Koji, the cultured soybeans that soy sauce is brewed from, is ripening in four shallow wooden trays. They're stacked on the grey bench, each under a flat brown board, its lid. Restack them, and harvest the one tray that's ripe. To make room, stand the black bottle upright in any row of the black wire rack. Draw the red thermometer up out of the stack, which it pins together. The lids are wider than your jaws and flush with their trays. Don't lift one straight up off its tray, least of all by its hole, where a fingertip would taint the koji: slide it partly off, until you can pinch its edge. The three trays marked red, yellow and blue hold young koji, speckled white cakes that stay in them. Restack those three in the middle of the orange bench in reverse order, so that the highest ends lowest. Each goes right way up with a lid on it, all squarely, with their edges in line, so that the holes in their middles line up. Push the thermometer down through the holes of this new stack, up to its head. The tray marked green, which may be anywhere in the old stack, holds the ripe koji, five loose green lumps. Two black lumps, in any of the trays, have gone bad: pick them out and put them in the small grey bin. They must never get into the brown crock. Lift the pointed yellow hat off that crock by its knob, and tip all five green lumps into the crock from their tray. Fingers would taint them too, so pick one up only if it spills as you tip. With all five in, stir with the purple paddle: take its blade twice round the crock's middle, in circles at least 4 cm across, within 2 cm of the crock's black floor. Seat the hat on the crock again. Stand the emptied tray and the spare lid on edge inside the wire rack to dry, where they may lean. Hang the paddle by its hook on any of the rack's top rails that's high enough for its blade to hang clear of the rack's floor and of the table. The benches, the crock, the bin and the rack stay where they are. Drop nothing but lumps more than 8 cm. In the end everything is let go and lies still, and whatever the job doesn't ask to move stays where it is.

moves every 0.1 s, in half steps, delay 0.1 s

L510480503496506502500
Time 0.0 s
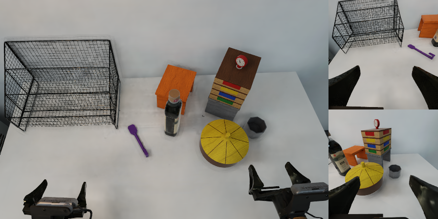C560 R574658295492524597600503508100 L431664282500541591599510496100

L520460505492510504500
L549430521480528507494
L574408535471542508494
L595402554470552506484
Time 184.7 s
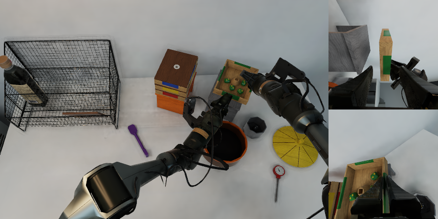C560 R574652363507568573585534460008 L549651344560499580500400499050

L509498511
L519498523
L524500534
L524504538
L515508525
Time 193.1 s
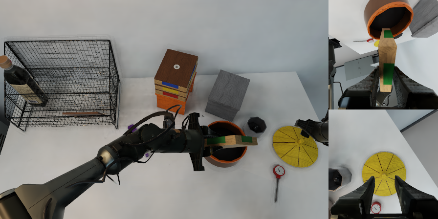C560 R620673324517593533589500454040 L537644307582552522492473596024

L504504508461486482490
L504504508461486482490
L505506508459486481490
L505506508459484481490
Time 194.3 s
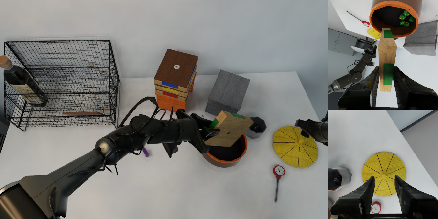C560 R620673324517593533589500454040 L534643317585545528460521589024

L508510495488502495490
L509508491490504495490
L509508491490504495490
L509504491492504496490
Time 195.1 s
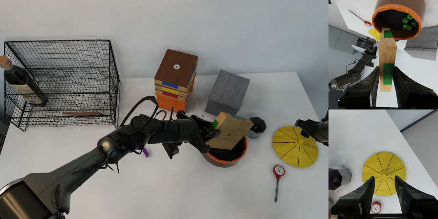C560 R620673324517593533589500454040 L535645316586545525460527588024

L502496502
hold
hold
hold
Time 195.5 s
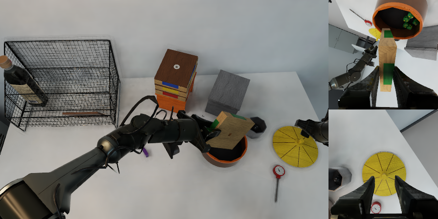C560 R620673324517593533589500454040 L535644316586544525460528587024

hold
L496474496514506499490
L493446492524512497490
L479438487544528507490
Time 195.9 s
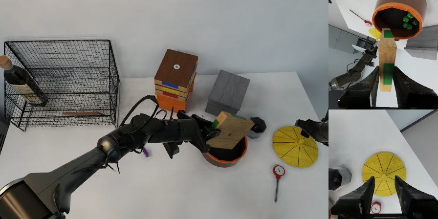C560 R620673324517593533589500454040 L535644316586544525461526588024

L467438482559542514490
L453450477569550522490
L445462475575554527490
L437470476576556531490
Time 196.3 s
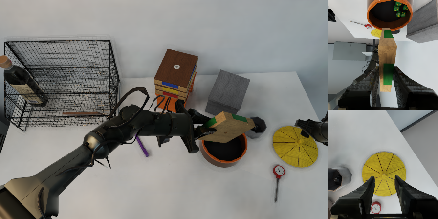C560 R620673324517593533589500454040 L530635314588544518482496598024

L431476478576556533490
L421480485576554535490
L414484491576554537490
L408486498576552539490
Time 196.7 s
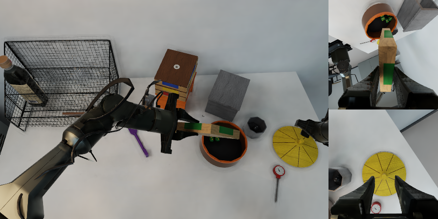C560 R620673324517593533589500454040 L516632311582556510522454586024

L402486504576552541490
L395486514576550543490
L388484521575548545490
L384480533575544547490
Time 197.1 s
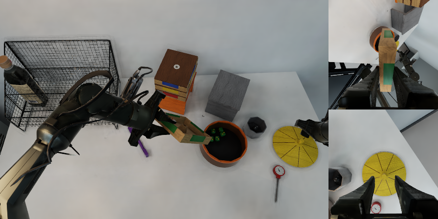C560 R620673324517593533589500454040 L502631312572569511552436557024

L381476541577542549490
L379470549577540551490
L377466553577540555490
L375462552573540559490
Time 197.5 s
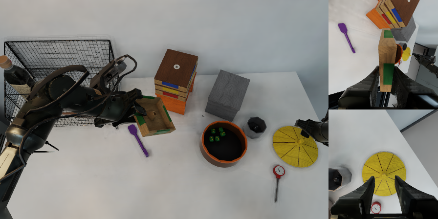C560 R620673324517593533589500454040 L482628319556579525578439516024

L373460548568540562490
L369460540562542566490
L368460536558542570490
L366460530551544575490
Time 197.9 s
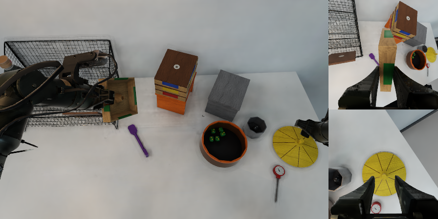C560 R620673324517593533589500454040 L460623326537583542593470479024

L366460526547544577490
L369468518537548580490
L371474510531550582490
L376490502519552583490
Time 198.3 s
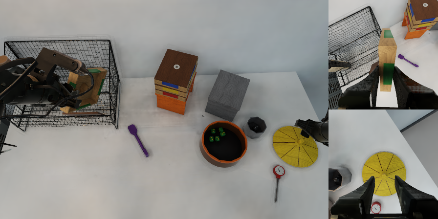C560 R620673324517593533589500454040 L438620329515583553587514452024

L378504495509554583490
L382522495499556580490
L386536495491558580490
L390540497487560577490
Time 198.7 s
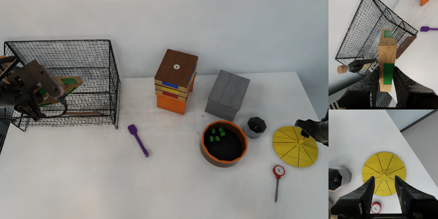C560 R620673324517593533589500454040 L418621328496585553554547430024

L394542498485560575490
L418560501488548559490
L442574504491536544490
L469554508496520526490
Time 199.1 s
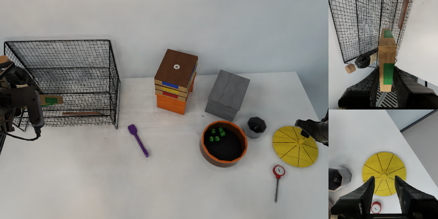C560 R620673324517593533589500454040 L403629326481585549512552415024

L483524509501510514490
L491504509504504506490
L495500510504502504490
L496502508
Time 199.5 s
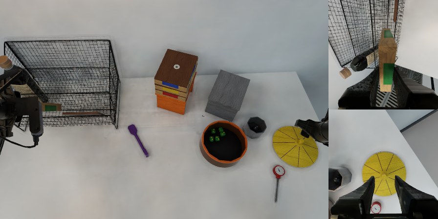C560 R620673324517593533589500454040 L400634326478585548503550414024

L496502508
L498502506
L498504504
hold
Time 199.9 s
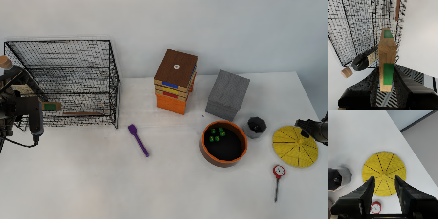C560 R620673324517593533589500454040 L400634327478584550503552414024

hold
hold
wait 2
L500510504498500500490
L500520508496500500490
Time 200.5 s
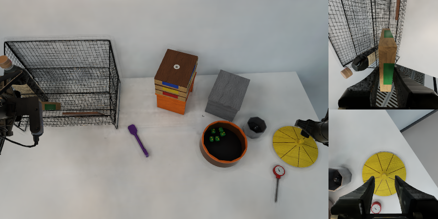C560 R620673324517593533589500454040 L400635327478584550502552414024

L499538516492500500490
L499550522490500499490
L500552530488500499490
L500548534490498499490
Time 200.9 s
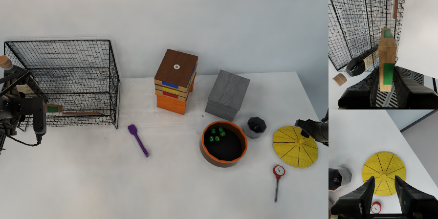C560 R620673324517593533589500454040 L399641330477586546501547412024

L500544532488498499490
L502538528490498499490
L503530524490498499490
L503526520490498499490
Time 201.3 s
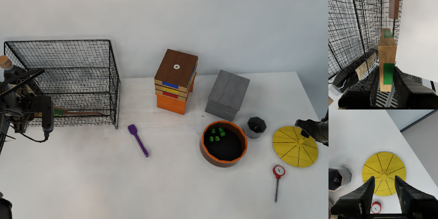C560 R620673324517593533589500454040 L399651334478590538502539408024

L503522518490498499490
L503522512488500499490
L504512504492500500490
L504504500
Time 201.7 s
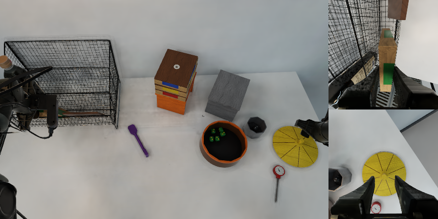C560 R620673324517593533589500454040 L399656337478592533502534406024

L504496498
L504496498
L504496498
L504496498
L504496498
L502498498
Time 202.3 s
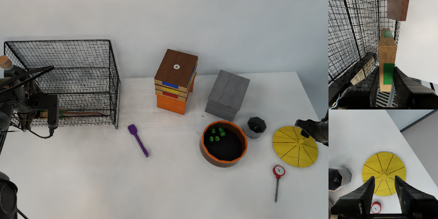C560 R620673324517593533589500454040 L399656337478592532502533406024

hold
hold
hold
L500498500500500500519
L500498500500500500519
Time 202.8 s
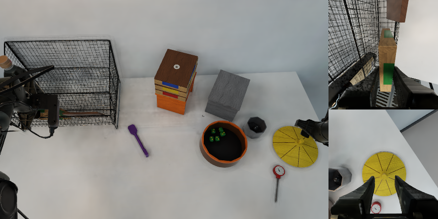C560 R620673324517593533589500454040 L399656337478592532502533406025

L500498500500500500514
hold
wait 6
L504480496506500500500
L506458492514500501500
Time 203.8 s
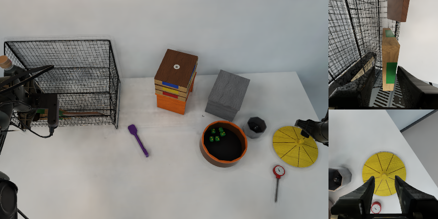C560 R620673324517593533589500454040 L399655337478592532502533406041

L529440478518504501490
L550434467520506501490
L591474453506518504495
L620514445492526507500
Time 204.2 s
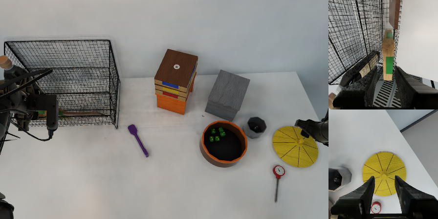C560 R620673324517593533589500454040 L405647333477589540499540408032

L632546442483534513500
L632556440479538517500
L630564442479540521500
L628570444478544525500
